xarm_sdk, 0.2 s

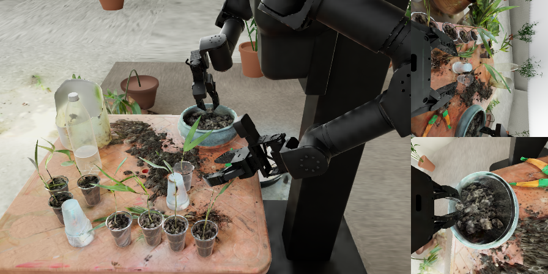R 179 -294 103, -18 -27 -95, 98 -6 -17, 32. L 177 201 169, 77 -36 -53, -42 -91 0, 80. Camera 160 999 826, 2 -83 -56, -100 -3 0
right.set_servo_cartesian([179.0, -294.0, 102.9, -169.6, 16.0, 89.5])
right.set_gripper_position(290)
left.set_servo_cartesian([177.2, 201.3, 168.5, -179.9, -57.8, -25.0])
left.set_gripper_position(720)

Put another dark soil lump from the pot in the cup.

right.set_servo_cartesian([194.1, -266.9, 139.8, -171.1, 12.5, 89.2])
right.set_gripper_position(226)
left.set_servo_cartesian([177.3, 201.5, 168.6, -179.9, -57.8, -25.0])
left.set_gripper_position(718)
